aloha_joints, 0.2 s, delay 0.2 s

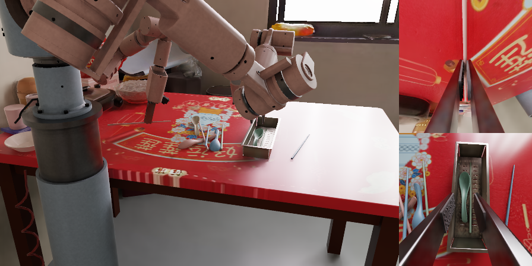R joints -37 89 45 -67 38 73 -3, 583 -22 97, 39 38 -84, 72 -70 1, 30. L joints -122 -81 148 -109 -50 123 -59, 314 269 49, -24 7 -97, -30 -95 1, 3. Camera -105 -867 493, 45 81 -38, 87 -49 0
[-2.134, -1.406, 2.581, -1.898, -0.866, 2.151, -1.024, 0.04, -0.640, 1.557, 0.780, -1.176, 0.665, 1.281, -0.057, 0.36]

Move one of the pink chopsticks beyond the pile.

[-2.198, -1.194, 2.641, -1.847, -0.951, 1.948, -1.006, 0.00, -0.643, 1.559, 0.777, -1.175, 0.662, 1.281, -0.055, 0.37]
